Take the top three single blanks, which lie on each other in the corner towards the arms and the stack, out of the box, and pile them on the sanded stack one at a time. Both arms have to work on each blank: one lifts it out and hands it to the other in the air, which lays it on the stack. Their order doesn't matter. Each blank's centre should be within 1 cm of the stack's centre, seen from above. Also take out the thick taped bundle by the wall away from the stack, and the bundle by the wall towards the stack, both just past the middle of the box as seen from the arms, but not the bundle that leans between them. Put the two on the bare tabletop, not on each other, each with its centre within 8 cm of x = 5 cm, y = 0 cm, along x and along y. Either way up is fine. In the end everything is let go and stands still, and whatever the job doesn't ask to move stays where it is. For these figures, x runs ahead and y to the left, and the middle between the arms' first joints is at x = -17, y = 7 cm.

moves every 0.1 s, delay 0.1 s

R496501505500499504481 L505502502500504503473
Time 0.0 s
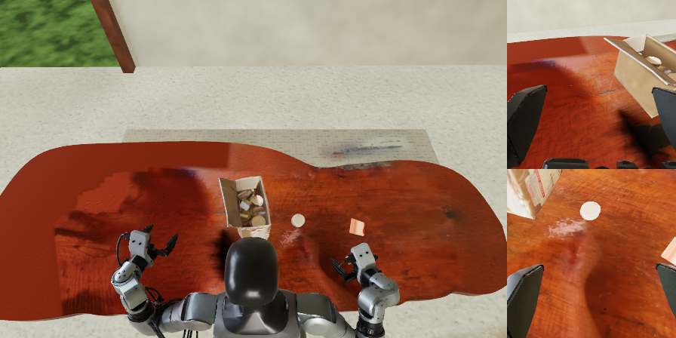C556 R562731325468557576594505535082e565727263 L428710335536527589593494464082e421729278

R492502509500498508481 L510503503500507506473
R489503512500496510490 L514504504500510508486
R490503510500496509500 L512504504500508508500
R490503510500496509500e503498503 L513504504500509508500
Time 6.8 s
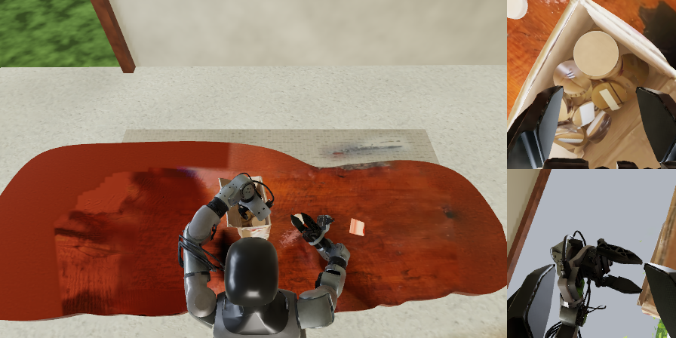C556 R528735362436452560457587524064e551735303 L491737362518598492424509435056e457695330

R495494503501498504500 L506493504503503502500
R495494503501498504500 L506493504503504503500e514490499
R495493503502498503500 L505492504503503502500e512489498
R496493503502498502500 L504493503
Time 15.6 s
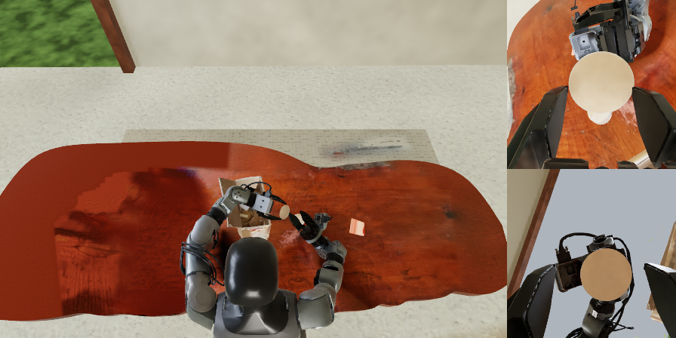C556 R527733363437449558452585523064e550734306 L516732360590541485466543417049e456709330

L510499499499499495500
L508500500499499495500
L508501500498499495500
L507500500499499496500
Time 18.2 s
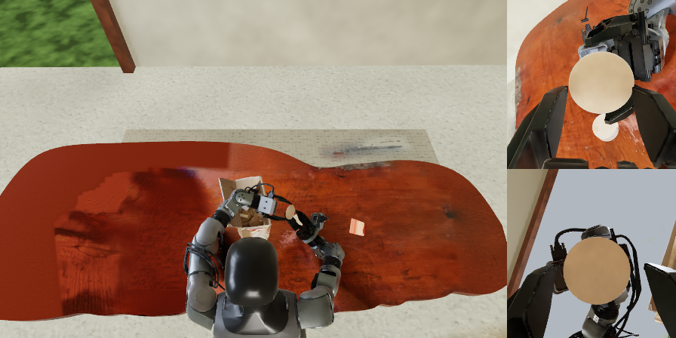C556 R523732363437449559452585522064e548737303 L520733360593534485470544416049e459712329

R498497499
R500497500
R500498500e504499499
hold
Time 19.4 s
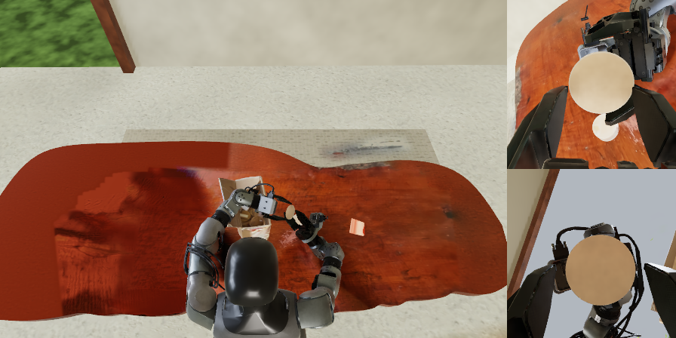C556 R523731363437448558452585523059e548737302 L520733360593534485470544416049e459712329

R500500500500500499489
R500500500500500499494
R500500500500500500494
R500500500500500500495
R500500500500500500505
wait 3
L500500500500500500514
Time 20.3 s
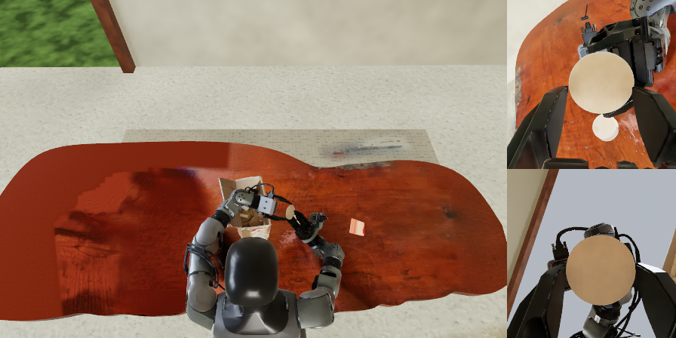C556 R523731363437449558452585523049e549737302 L520733360593534485470544415049e459712329

L500500500500500500507
hold
hold
hold
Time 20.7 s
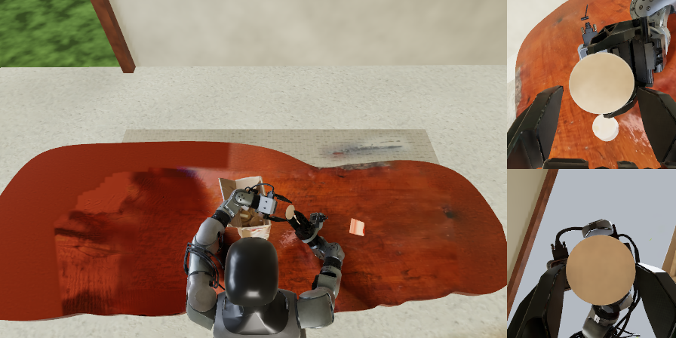C556 R523731363437449558452585523049e549737302 L520733360593534485470544415056e458712329

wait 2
R504504500500500497500 L495498500
R508508500499501494500 L490495501500500501500
R507512501496501487500 L488495500501501504500
R505512502495501483500 L489497499502502506500
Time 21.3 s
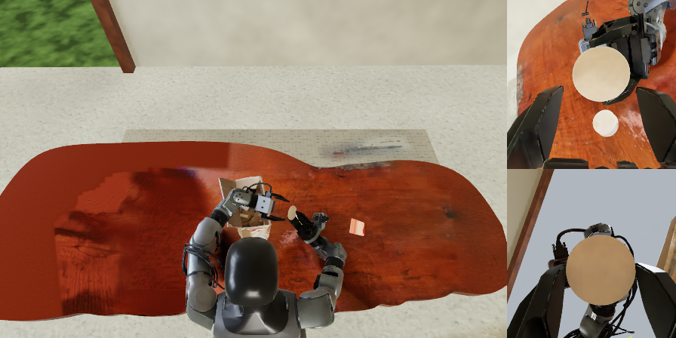C556 R525733363434454560459588522049e551736301 L517732361592536486470544415056e456711329

R504511502495502479500 L490500499504503509500
R504511503495502478500 L489504499504503512500
R504510503495502478500 L488504500504503513500
R504509504495503478500 L487505501504503514500
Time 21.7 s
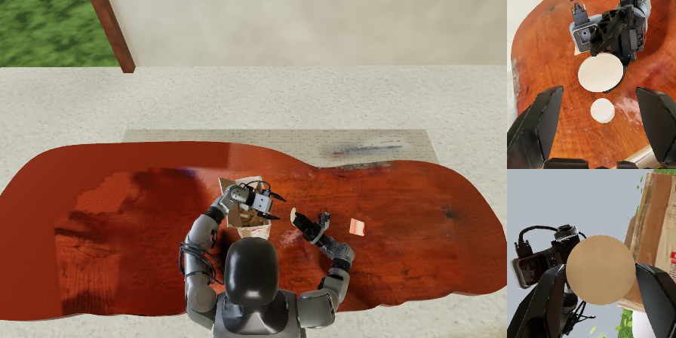C556 R526739364425478563485598517049e553736299 L513731361587546485463544418056e454707330

R505509503496503478500 L487505501505502514500
R506509504496503478500 L487504502505502514500
R506510504496503478500 L487504502505502514500
R506511504496503478500 L487503502505502514500
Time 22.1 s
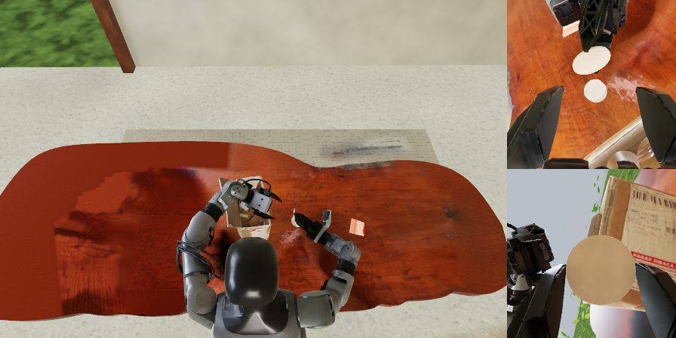C556 R527744365425503566514598511049e555736297 L510731361579560485454542422056e453703330

R506511503497503477500 L486503502505501514500
R507512503497504477500 L486503503505501513500
R507513503496504476500 L486503503504501513500
R507513504496504477500 L486502504505501514500
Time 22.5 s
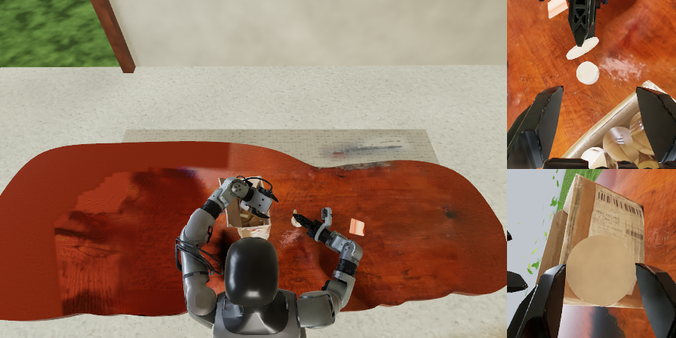C556 R529748366430523568538592508049e555736297 L506731361570570487447539424056e453699330

R506513503496503477500 L486502504505501514500
R506511504496503477500 L486503504505501514500
R505510503495502477500 L486505504504501514500
R504510502495502477500e503496504 L486505504504502514500
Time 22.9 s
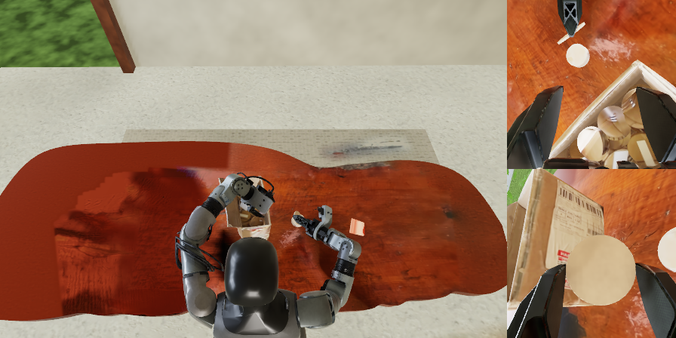C556 R532754367445547569566575501049e555736298 L502731362556582490439533428056e454695330

R505511501494501477500e504496504 L486506504504502514500
R502508502495500479500 L485506505505502513500
R501505502497500486500 L489504503503501509500
R501504501497500487500 L490505503503502509500
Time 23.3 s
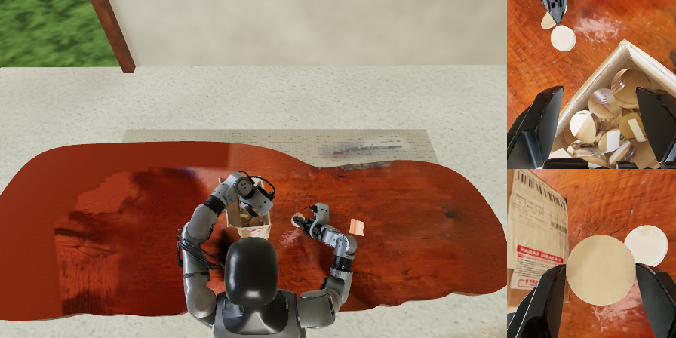C556 R534758367460564566583556497049e555735300 L498732363545589491433526431056e455694330

R502505500496501486500 L491505502503502509500
R502505501496501486500e503495505 L491504503503502509500
R503505500496500486500e506494504 L490504503503502509500
R500503501497500488500 L490504503503502508500
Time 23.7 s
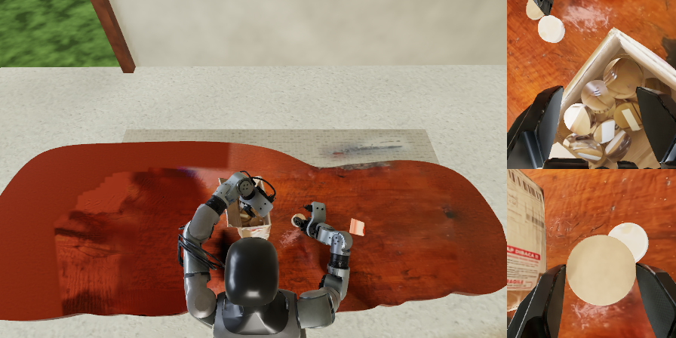C556 R536760367473572564592539494049e554734301 L497734362536593491429521433056e456693330

R499505500496500489500 L490504504503502508500
R501503501497500491500 L492503503502501507500
R501502501497500492500e505494504 L492503504502501507500
R501503501497500492500e507493503 L492502503502501506500
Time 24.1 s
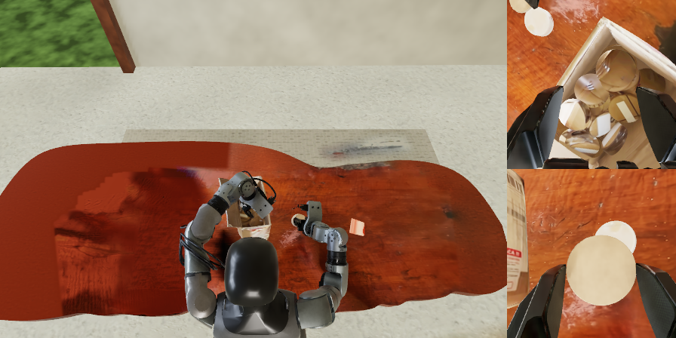C556 R536762367483578561596527493049e554733303 L495735363529595491425517436056e457693330

R499502501498500493500 L492502503503501506500
R498502501498500493500 L492502503503501506500
R501501502498500493500 L492503503502501506500
R500501502498500494500 L494502503502501505500
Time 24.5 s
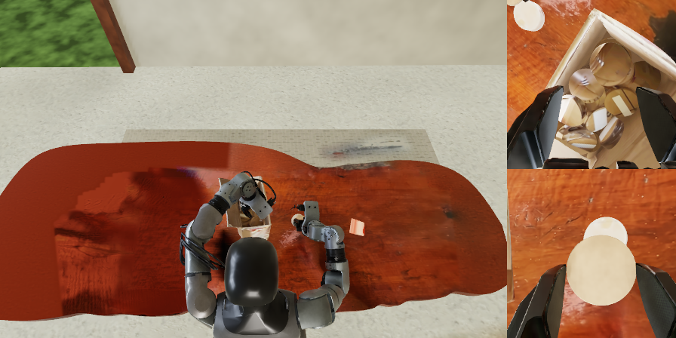C556 R537763367491580559598517493049e556731304 L493736363524597492423514437056e458692330

R501502501498500494500e504494504 L494502503502501505500e504493499
R501502500498500493500e505493504 L493502503502501506500e504493499
R500501501498500493500 L493503503502500505500
R499502502498500494500 L492504503502500505500
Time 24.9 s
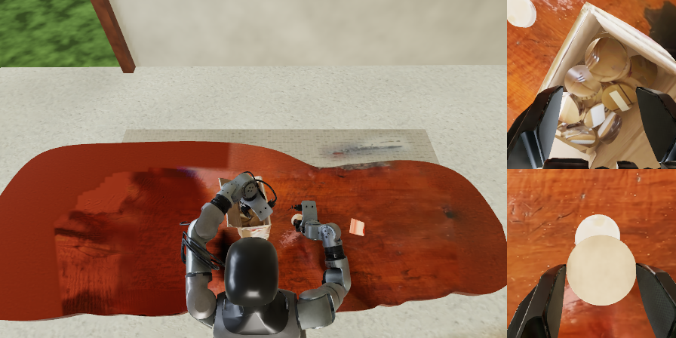C556 R537764367497582557600508494049e556730306 L492736363518598493421510439056e460691330

R502501502498501493500 L493502503502501505500
R502502502498501493500 L493502503502501505500
R501501501499501496500 L494501503502500504500
Re503496502 L494500504502499503500
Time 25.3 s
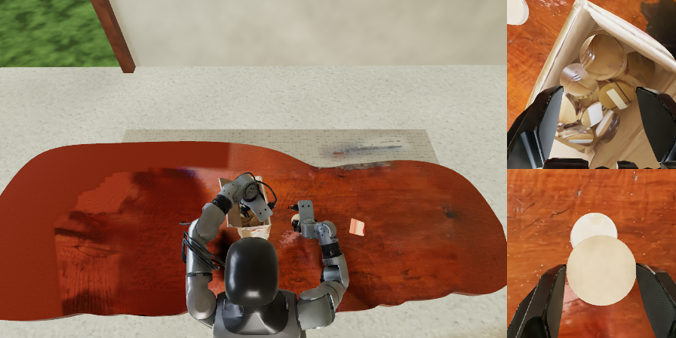C556 R538765367504584555600500493049e555729307 L492737363515599493420508441056e460691330

R501498502e504496501 L496499503
R499498502 L496499503
R499498502 L496499503
R500498503 L496500503
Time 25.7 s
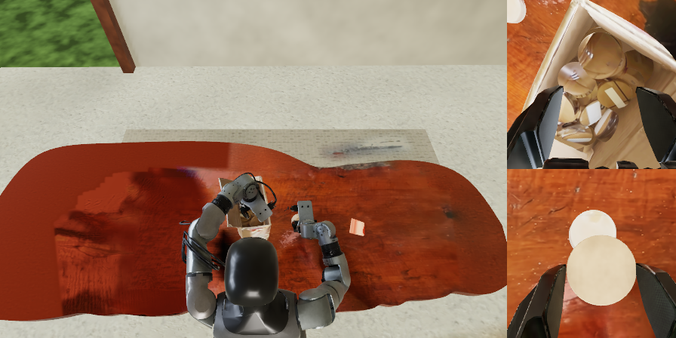C556 R538766367504584555600499493049e556729307 L491737363514599494420508441056e460691330

R501498503 L496499503
R501498502 L497499502
L499499502
hold
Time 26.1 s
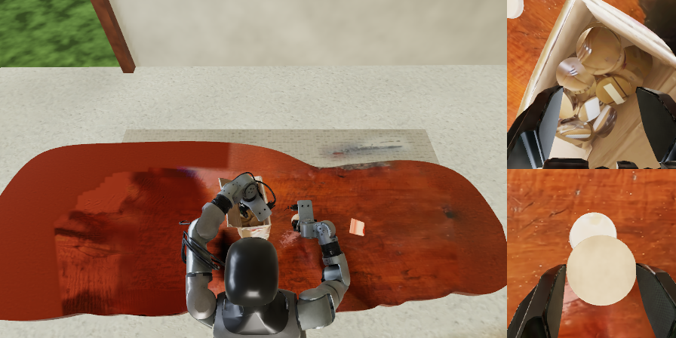C556 R538765367504583555600500493049e555729307 L490737363513599495420508440056e460691330

hold
hold
hold
R500504504 L501507498497501499500
R499508508 L502512497495501497500
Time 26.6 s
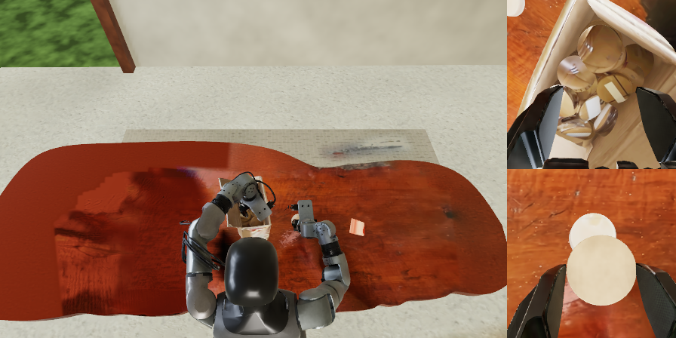C556 R537765367503583555600501493049e555728308 L490737364513599495420507440056e460692330

R501511509 L503515497495501496500
R500512508 L504512497495501495500
R499512507 L504511497495501495500
R499510506 L503509498496500496500
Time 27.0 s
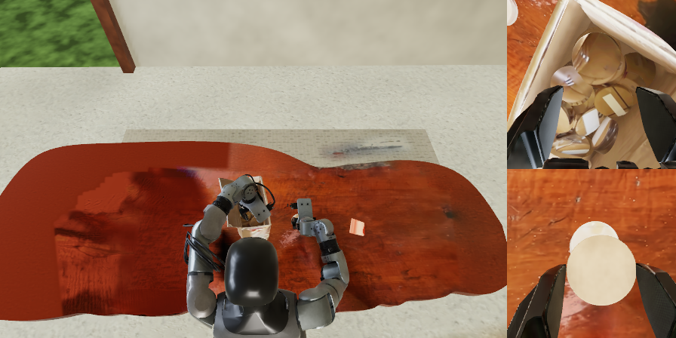C556 R537768371504583555600501492049e555728309 L491743363517598488420507441056e462696330

R500509505 L503508499497500497500
R499508505 L503508498498500497500
R499508504 L503508498498500497500
R499508504 L502507498
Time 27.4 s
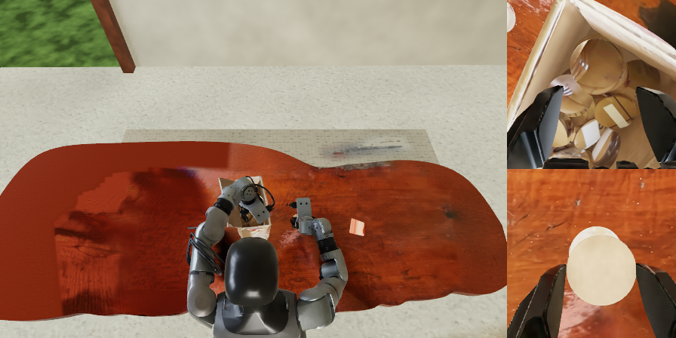C556 R537771372504583555600500492049e554727310 L491746362519597486419507441056e463699331

R499507504 L504507498
R499506504 L503506499
R499506503 L503507498498500499500
R499505502 L501507499
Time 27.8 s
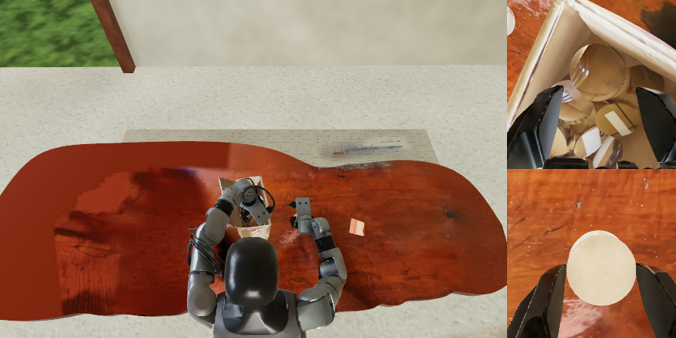C556 R537772374504583555600500492049e553727311 L492747362520597485419507441056e464701331

R499505502 L501505499
R499504503 L501503499499499498500
R499504502 L502504498
R499505502 L502505498
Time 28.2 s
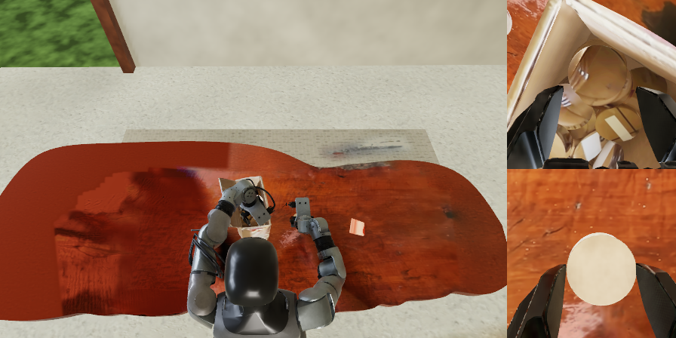C556 R537774375504584555600500492049e552727312 L492749362520597484419507441056e465703330

R499505502 L502505498
R499505502 L502505499
R499505502 L501506498
R499505501 L500506499
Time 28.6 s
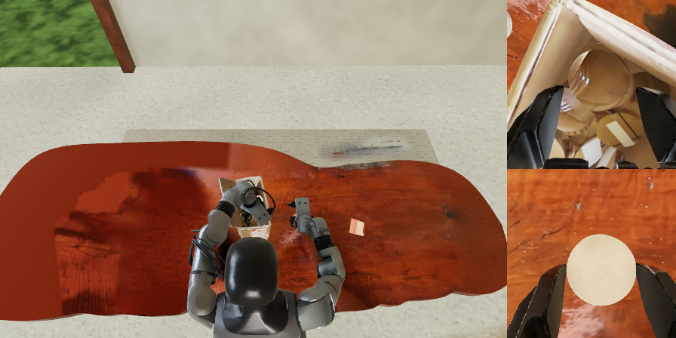C556 R537775375504584555600500492049e552727312 L493750361521596484420507441056e465703330

R499505501 L500506499
R499505502 L500506499
R499504501 L500504499
R499502501 L499503499
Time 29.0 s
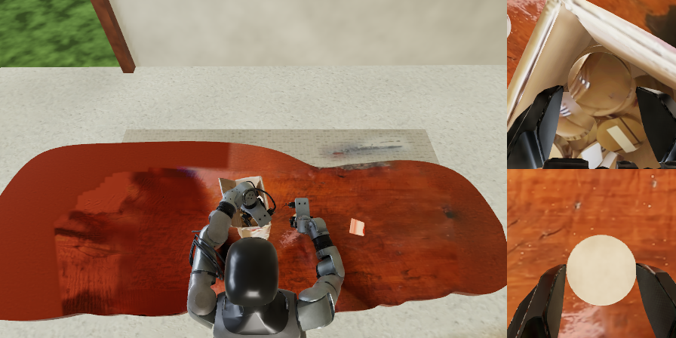C556 R537777376504584555600500492049e551727312 L493752361521596484420508441056e465704330

L499503499
L499502499
hold
L500502499
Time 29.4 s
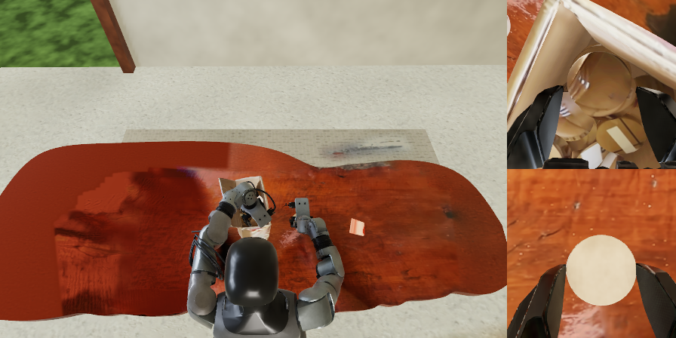C556 R537777376504584555600500492049e551727312 L493752361521596483420507441056e465704330

hold
hold
hold
hold
